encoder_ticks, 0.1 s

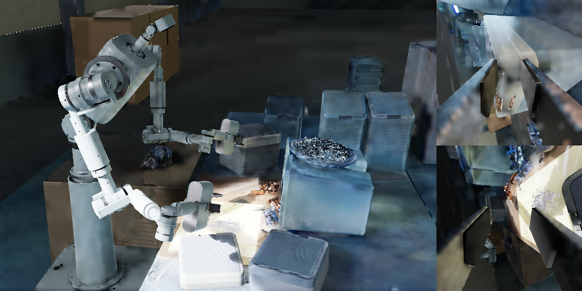R joints 149 -91 -35 -88 56 125 -3, 415 -346 187, 34 87 -34, -14 -31 -94, 48. L joints -131 -101 141 -92 77 115 5, 461 343 176, 43 82 -38, -21 -31 -93, 28. Camera 570 -1774 921, -10 93 -34, 99 10 0
3738,1015,1646,1042,2684,3468,2018,48,556,898,3656,1003,2923,3356,2101,28

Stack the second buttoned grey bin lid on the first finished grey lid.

3738,1015,1646,1042,2684,3468,2018,48,553,896,3656,1000,2922,3357,2105,10
